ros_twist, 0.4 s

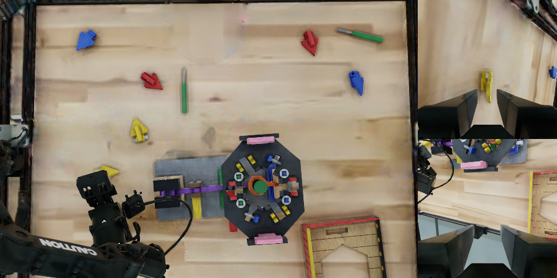R -216 -153 273, 5 41 -91, 4 -91 -41, 33. L -57 248 46, 57 30 -76, 77 13 63, 26. Camera 3 -4 870, 5 3 -100, 0 -100 -3

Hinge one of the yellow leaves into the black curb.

right_twist: {linear: {x: 0.000, y: 0.000, z: 0.000}, angular: {x: 0.00, y: 0.00, z: 0.00}}
right_gripper: {position: 0.033}
left_twist: {linear: {x: 0.011, y: 0.006, z: -0.013}, angular: {x: 0.00, y: 0.00, z: 0.00}}
left_gripper: {position: 0.026}
